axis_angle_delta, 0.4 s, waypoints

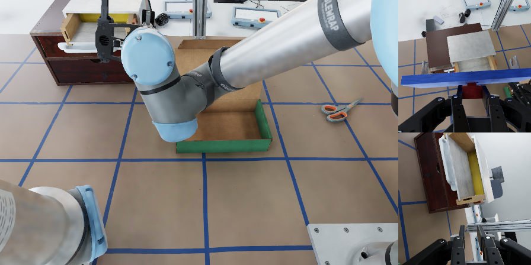R 511 150 260, 91 17 -39, 42 -16 90, 23. L 497 352 488, 49 -9 -87, -18 -98 0, 36. Camera -78 32 577, 65 -3 -76, -2 -100 2

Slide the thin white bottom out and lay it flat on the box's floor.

right position: -0.3 12.2 -3.8; rotation: -0.34 -0.92 0.19 24.0; gripper: 3.0
left position: 0.0 0.0 0.0; rotation: 0.51 -0.83 0.24 0.1; gripper: 0.0
